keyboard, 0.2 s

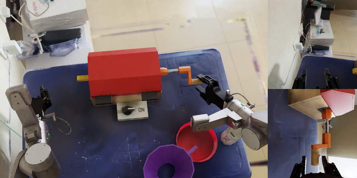R 219 934 382, -49 46 74, -4 -86 50, 38. L -293 843 316, -28 43 86, 95 0 31, 41. Camera 988, 0 93 36, 100 0 0

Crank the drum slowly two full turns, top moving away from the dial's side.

R> a3 f3 w4
